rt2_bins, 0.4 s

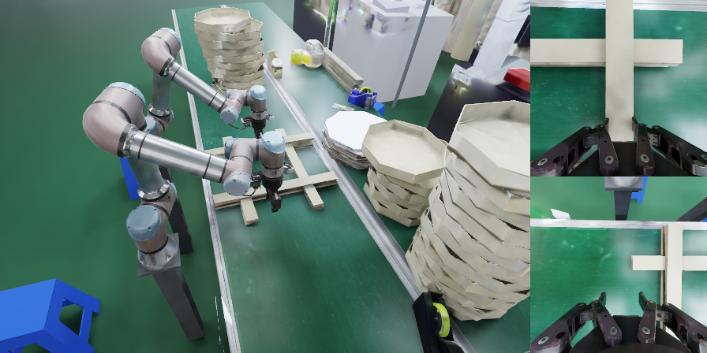R 472 -320 172, 0 0 -100, 0 100 0, 68. L 555 190 71, 0 0 -100, 1 100 0, 45. Camera 246 -1043 1047, 19 69 -69, 96 -27 -1

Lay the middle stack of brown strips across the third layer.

0 128 128 128 128 128 128 58 128 128 130 128 127 130 58
